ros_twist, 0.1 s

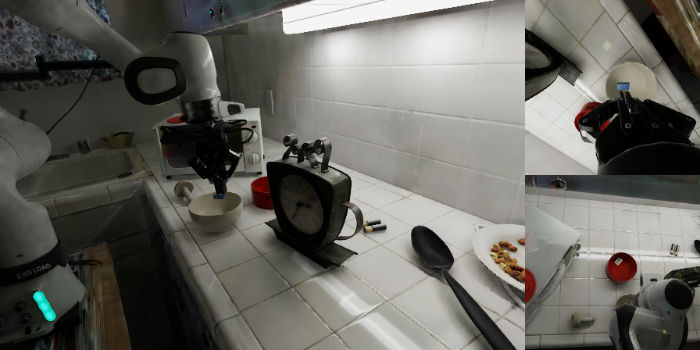R 405 -60 92, 5 -4 -100, -71 70 -7, 11. Camera 170 -694 381, 45 81 -37, 86 -51 -8

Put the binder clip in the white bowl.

twist: {linear: {x: 0.000, y: 0.001, z: -0.003}, angular: {x: 0.00, y: 0.00, z: 0.00}}
gripper: {position: 0.000}
